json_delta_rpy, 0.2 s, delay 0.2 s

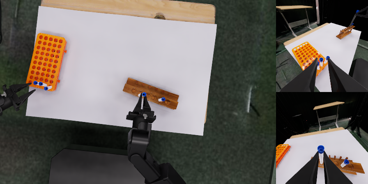R 500 -141 208, 94 2 -34, -4 -99 -17, 12. L 483 302 166, 58 -71 -39, -77 -64 2, 28. Camera 469 -128 1507, 4 1 -100, 12 -99 0

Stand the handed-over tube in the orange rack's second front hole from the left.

{"right": {"position": {"x": -1.4, "y": 35.7, "z": -1.4}, "rotation": {"roll": -1.5, "pitch": -0.4, "yaw": 10.4}, "grip": 0.06}, "left": {"position": {"x": -3.2, "y": -50.8, "z": 7.5}, "rotation": {"roll": -0.4, "pitch": -0.4, "yaw": -1.3}}}
